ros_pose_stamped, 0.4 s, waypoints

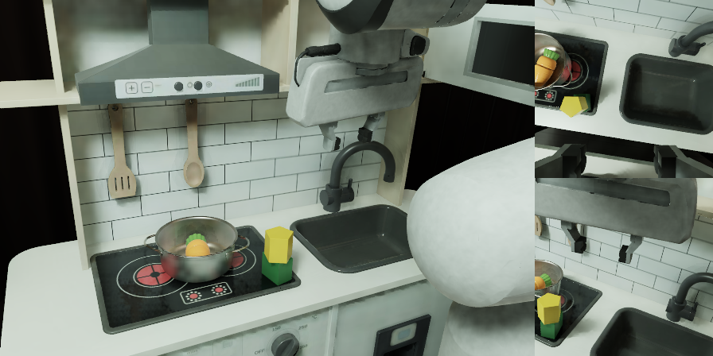R 286 -8 214, 10 -2 -100, 15 -99 3, 49. Camera -196 347 397, 83 -40 -39, -42 -91 4
pose: {position: {x: 0.2859, y: -0.0076, z: 0.2145}, orientation: {x: 0.996, y: 0.078, z: 0.048, w: 0.012}}
gripper: {position: 0.0489}

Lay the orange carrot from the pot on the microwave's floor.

pose: {position: {x: 0.3222, y: 0.1432, z: 0.1377}, orientation: {x: 0.993, y: -0.037, z: 0.106, w: 0.037}}
gripper: {position: 0.0499}
